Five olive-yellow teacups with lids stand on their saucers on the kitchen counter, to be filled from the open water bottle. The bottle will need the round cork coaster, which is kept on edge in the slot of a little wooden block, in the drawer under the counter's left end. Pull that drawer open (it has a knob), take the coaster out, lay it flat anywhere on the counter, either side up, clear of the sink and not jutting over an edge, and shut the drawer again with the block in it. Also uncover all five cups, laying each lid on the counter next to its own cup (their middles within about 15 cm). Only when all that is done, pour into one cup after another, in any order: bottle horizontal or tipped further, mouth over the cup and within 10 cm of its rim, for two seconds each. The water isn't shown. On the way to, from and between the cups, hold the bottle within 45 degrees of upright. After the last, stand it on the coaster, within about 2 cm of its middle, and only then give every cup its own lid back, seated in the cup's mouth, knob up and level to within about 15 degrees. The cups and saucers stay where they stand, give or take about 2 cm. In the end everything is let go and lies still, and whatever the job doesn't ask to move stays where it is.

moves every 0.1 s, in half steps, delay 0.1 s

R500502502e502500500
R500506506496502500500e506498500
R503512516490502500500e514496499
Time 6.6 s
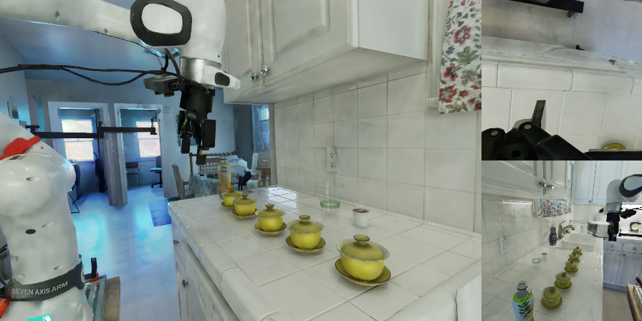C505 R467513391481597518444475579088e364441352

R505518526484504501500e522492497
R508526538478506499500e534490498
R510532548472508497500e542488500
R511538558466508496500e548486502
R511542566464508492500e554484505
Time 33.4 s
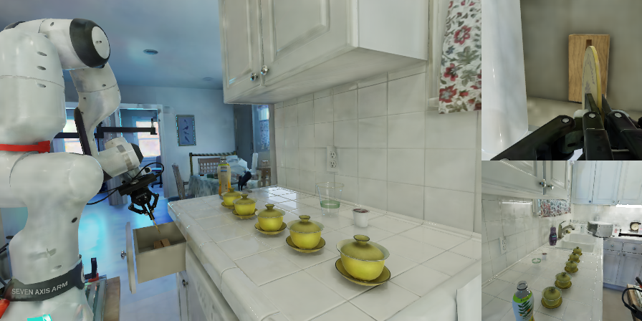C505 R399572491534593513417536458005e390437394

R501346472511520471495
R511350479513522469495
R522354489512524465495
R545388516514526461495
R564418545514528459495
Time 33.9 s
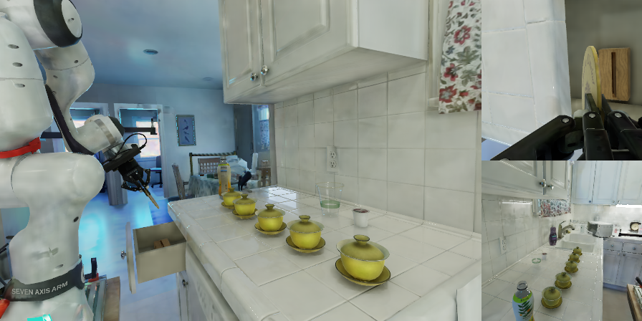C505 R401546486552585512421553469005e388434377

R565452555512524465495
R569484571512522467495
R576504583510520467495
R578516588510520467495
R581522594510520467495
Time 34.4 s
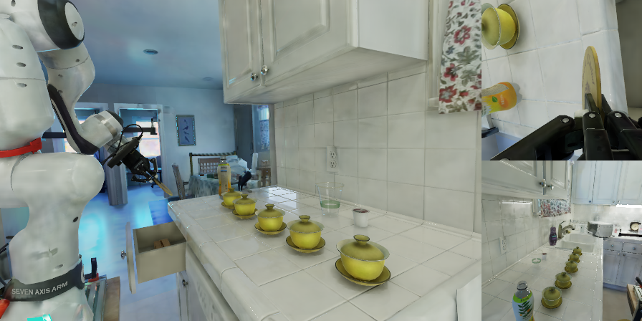C505 R414541491569572509430569482005e387434383

R581524598510520467495
R579524598513520469495
R579530596513520471495
R579538594513518471495
R576542589511518473495
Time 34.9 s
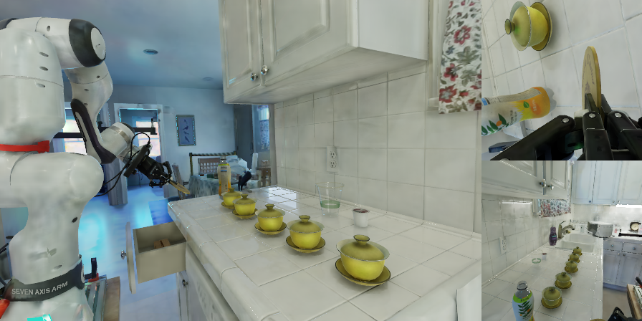C505 R427545502581559504442581492005e389438400

R558534573509512480495
R545540562509508486495
R534540550510506490495
R530538543508504492495
R528536539508504492495
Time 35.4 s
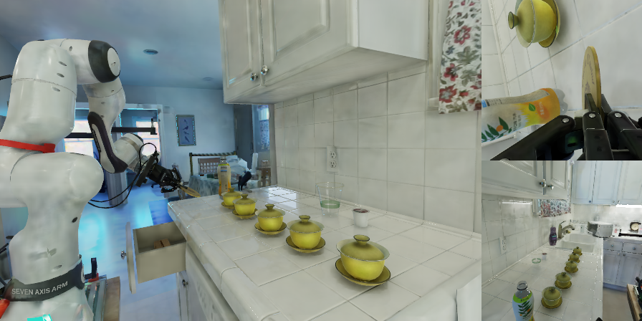C505 R434552507585553500447585496005e390444412

R526532537508502494495
R524528535508502494495
R522522535508500494495
R518520535508500496495
R516522533508500496495
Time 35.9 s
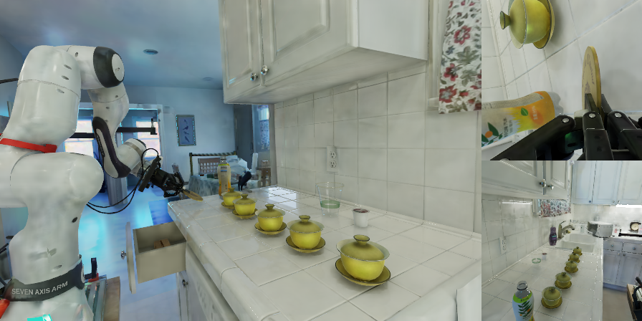C505 R436556508586551499449586497005e390446416

R514524533508500496495
R514526533508500496495
R514522533506500498495
R514518533506500498495
R514512533508500498495
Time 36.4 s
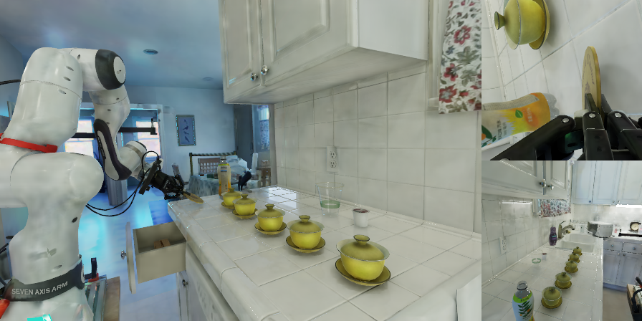C505 R436559508586551499449586497005e391447417

R514510533508500498495
R513510531508500498495
R513510531508500498495
R511512527506500498495
R507512520
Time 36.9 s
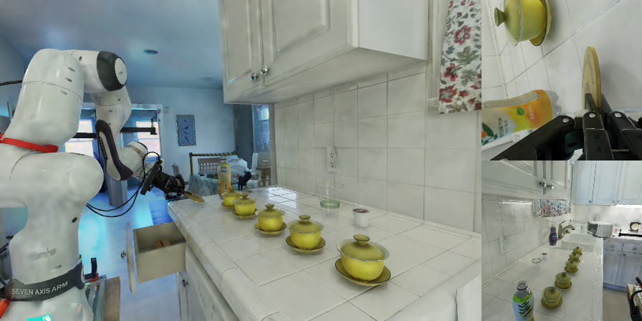C505 R438559510587550500450587499005e391448419

R501508512
R496504506
R494498502
R496496498
R498496496
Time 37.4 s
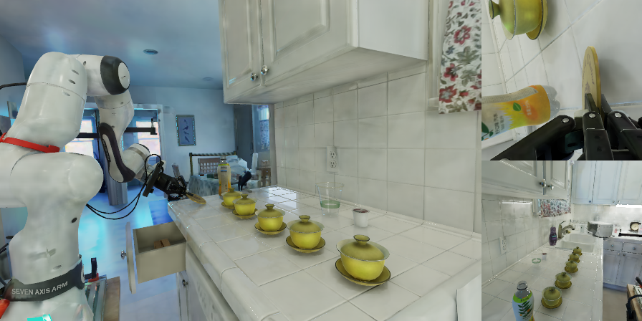C505 R438560512587550500450587500005e391449421

R500496496
R500496496
R500496496
R500496496
R500496496
R500496496
R500496496500498500515
R500496496500498500515
R494506494498498500514
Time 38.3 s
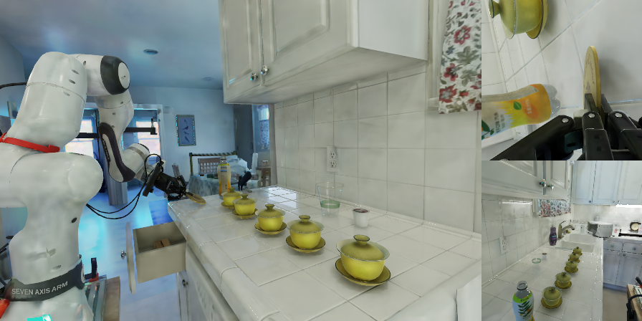C505 R438560513587550501450587500014e391449421

R490516494498498500505
R478520495
R468522498
R450518498
R436514499
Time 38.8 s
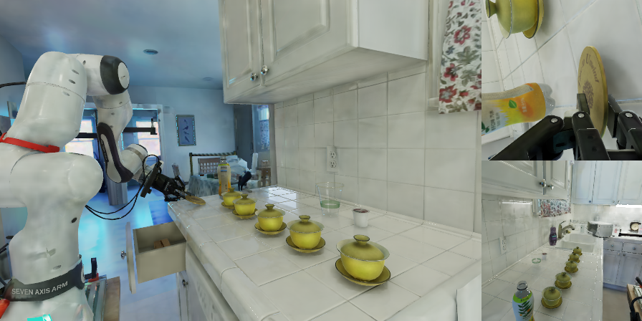C505 R434561512586551502450586498020e390449421

R422498498
R420486492500506498500
R432482493500508498500
R422458494500508498500
R408438494498508498500
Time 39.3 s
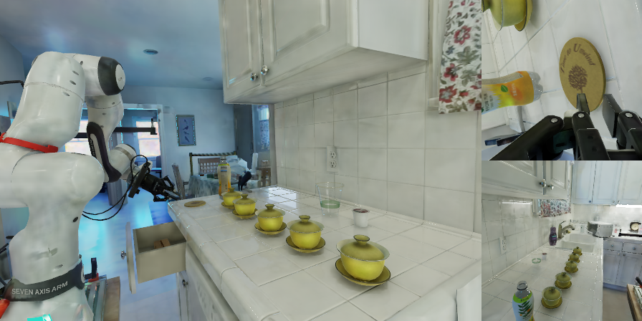C505 R421559512586550504450586498020e387449420

R428448495498508498500
R452466494496506500500
R480486493494506500500
R498498492494506500500
R500502494492506500500
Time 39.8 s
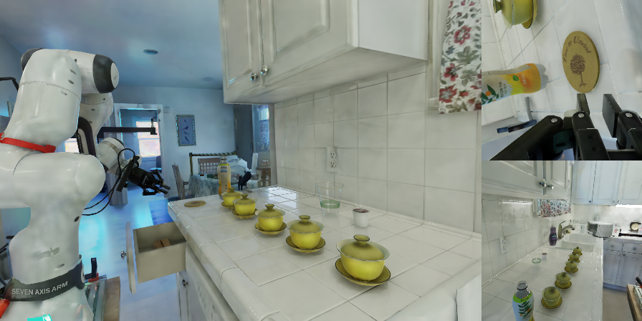C505 R412553512587550504450587501020e384447418

R500502494492506500500
R498502498494504500500
hold
R496504504
R496506504
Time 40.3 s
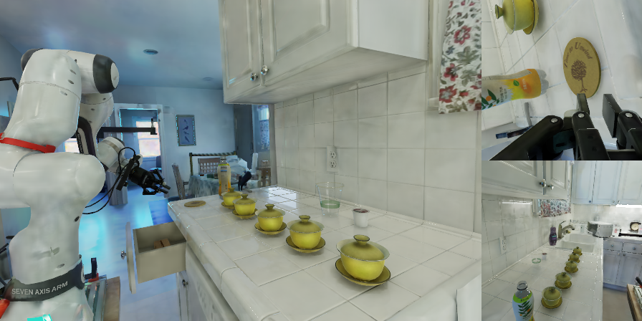C505 R412552511586550501450586500020e384448418

R496504502
hold
hold
hold
hold
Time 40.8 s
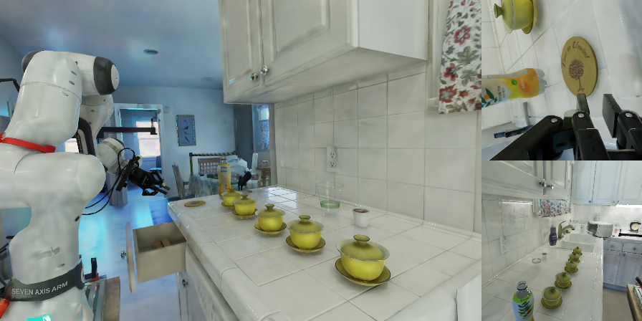C505 R412553512587550500450587499020e384448419

hold
R495512476506510508480
R488524455513522515480
R481534433519532521483
R478540421525536525493
R478542411529538527500
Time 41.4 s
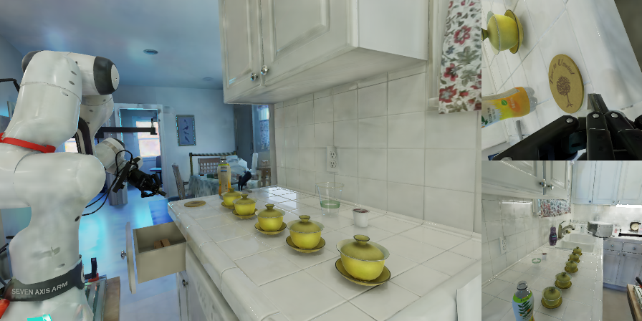C505 R408558505582557491444582510000e384448418

R480542407531540529500
R481542405531540531500
R483540403531542531500
R479540403533542528500
R475538403533542528500
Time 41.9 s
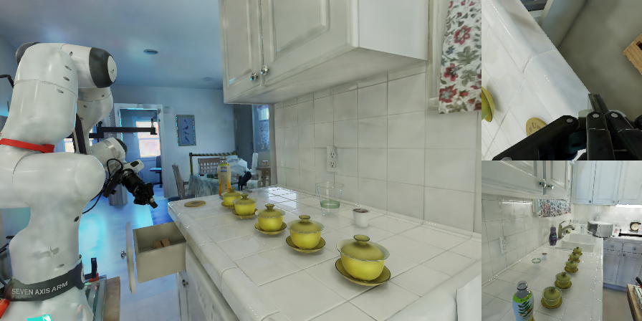C505 R403567490566573480437568538000e385444412

R460536410533542528500
R448532416531542529500
R461518438525530519500
R453512446525528517500
R442512451525530517500
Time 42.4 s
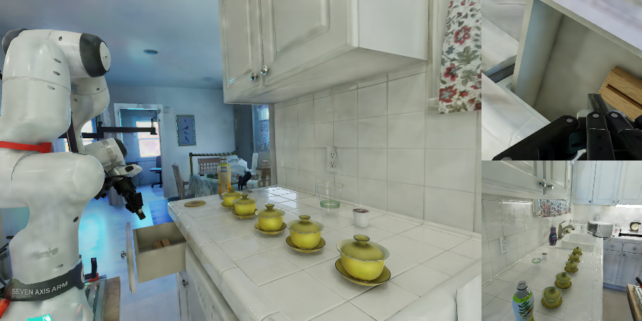C505 R394573478549584478439551560000e386440404

R440512455523528517500
R432512455523530517500
R426512453525532519500
R432510457523530515500
R436524457525528511500
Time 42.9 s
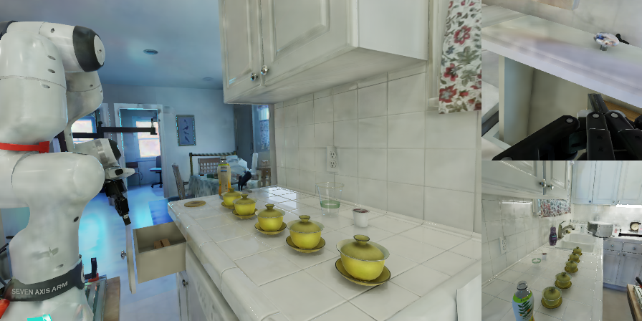C505 R379577473533592479446537575000e385438400

R438538459524528509500
R448542460522524507500
R471560469520516499500
R489576478518508491500
R501590488517502485500
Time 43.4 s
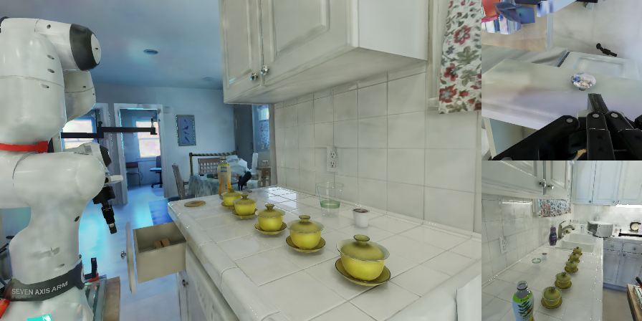C505 R371584469529595486454527584000e384439400

R516592499515500483500
R526586507513498485500
R533558514512498489500
R533534520510500494500
R529514523510500496500
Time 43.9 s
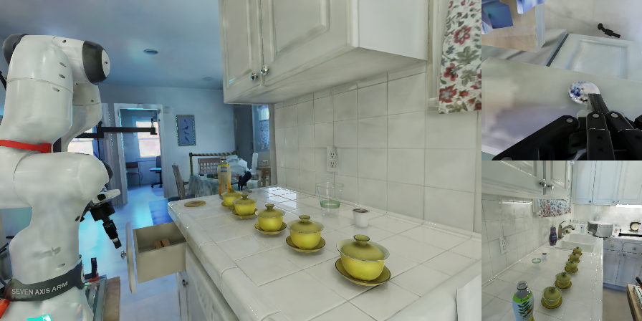C505 R376597469538592491455527585000e383442409

R527504523510500496500
R525502521510498496500
R525504519510498496500
R535506520510498494500
R547504528510498492500
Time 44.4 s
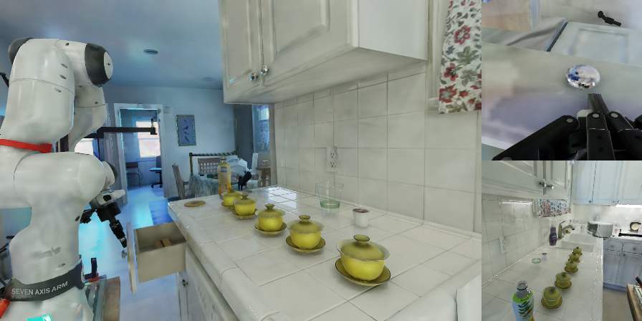C505 R381597472542591494455526585000e384443411

R568504539513496485500
R584504548515496481500
R568504539513496485500
R572502541513496481500
R574502545515496477500
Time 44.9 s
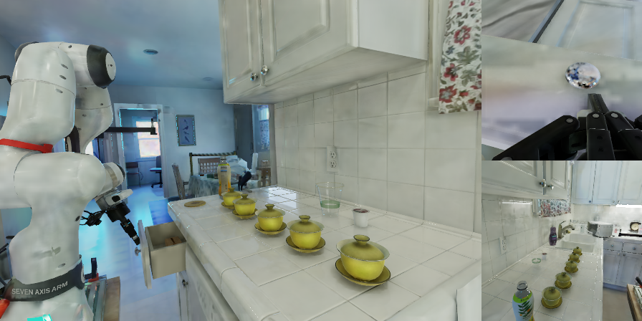C505 R392597478549587500455526585000e385445414

R582502548517494473500
R591500552519492471500
R595500556519492471500
R593498554519492471500
R568498543515496479500
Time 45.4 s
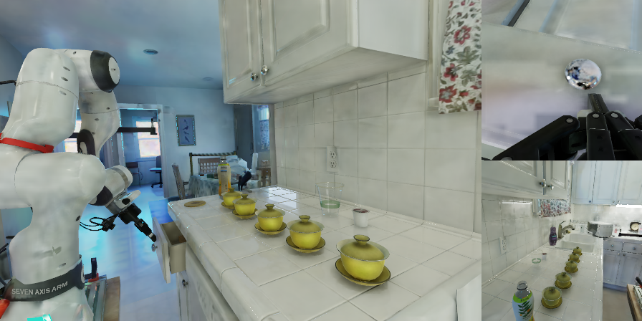C505 R408598486562577510455526585000e386447418

R560498537513496481500
R550498534511496483500
R545498530511494485500
R535498524509496488500
R533500520508496492500
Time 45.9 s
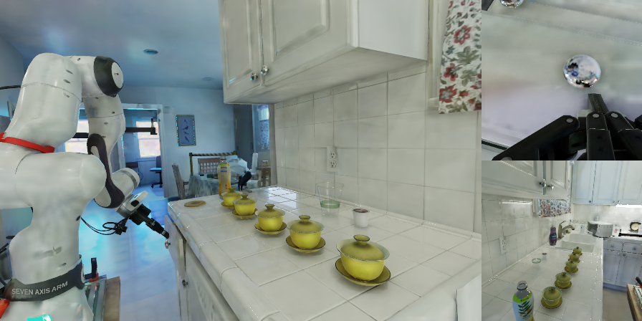C505 R417597491569571514456526586000e386450422

R529500519506498496500
R527500517506498498500
R521500513506498498500
R519502513
R519502511
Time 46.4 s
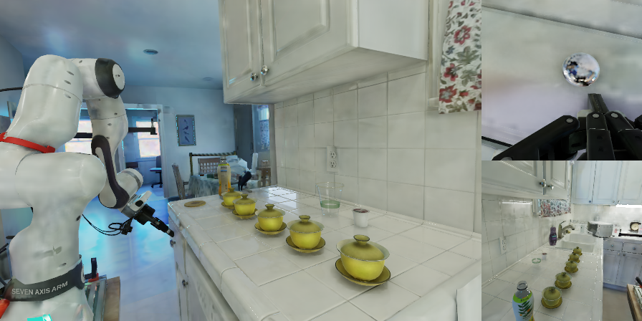C505 R421597493571569515456526586000e387451423

R521502513
R525502513
R521504511
R516504509
R510506506
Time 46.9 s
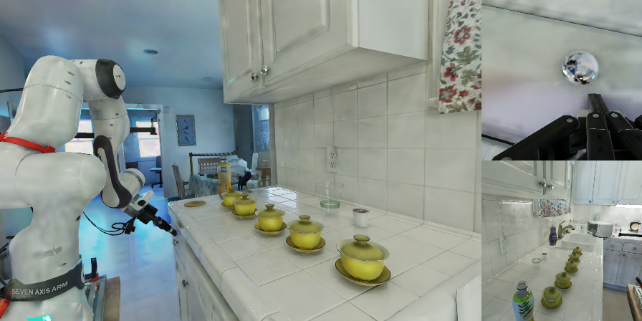C505 R423597495572568515457526586000e387451424

R508506504
R506506504
R506506504
R506506502
R508504502
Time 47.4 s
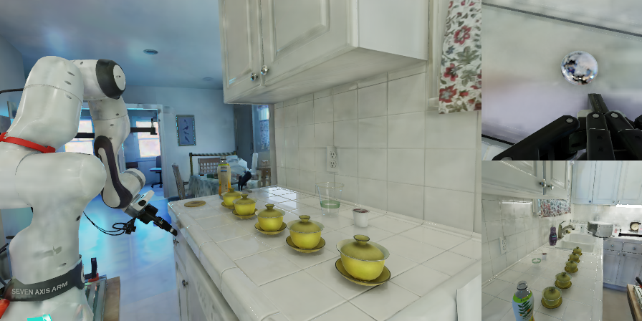C505 R423597495572568516456526586000e386451424

R508504502
R508504502
R508504502
R508504502
R508504502
R508504502
R481502489
R455498474
R442496469
R428466451500500508540
R421434434496502510540
R437392429493504514540
R455360430489504517534
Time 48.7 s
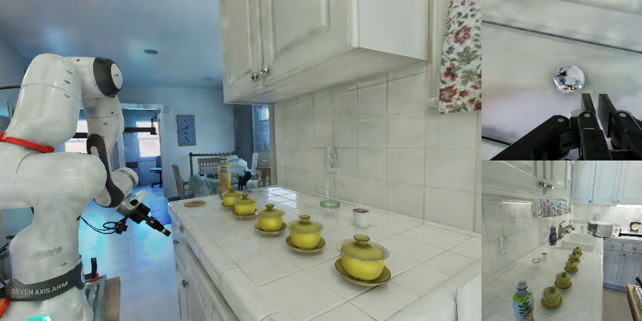C505 R412593492569571515456524587020e386448417

R471342431487502519525
R479338429487502521517
R483358431487502519508
R485382433489500517500
R489428442490498510500
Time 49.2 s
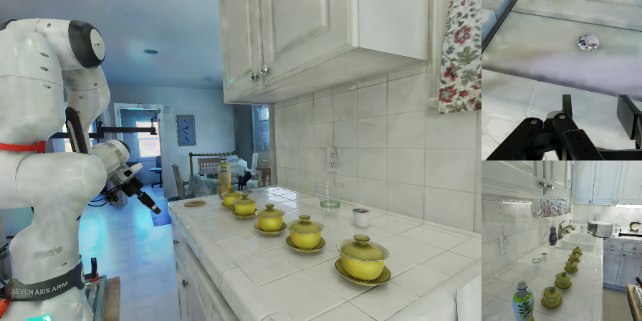C505 R408566487561579507457525587045e388437396

R494466452494498506500
R496492460494498504500
R496504466494498502500
R497504470
R497502474
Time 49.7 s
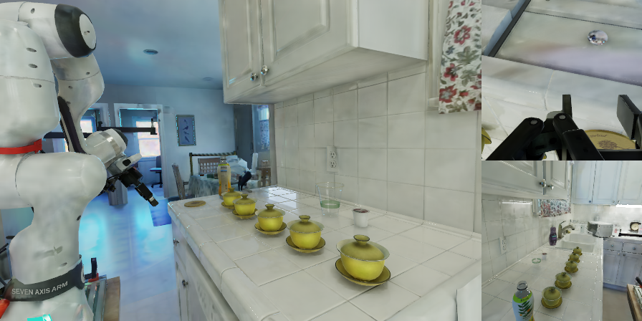C505 R408562484559581506456526586045e389435387

R497498478
R497494484
R500494492
R500496496
hold
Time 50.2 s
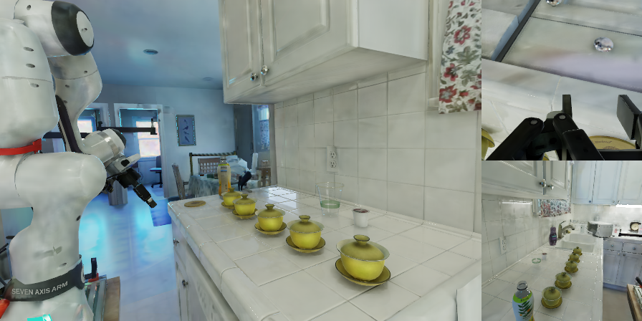C505 R407561481558581506455526585045e389434385

hold
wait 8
R502502504e500500506
R512500509498502504500e500502508
R527498515494502508500e502502510
R545494526493504512500e505502514
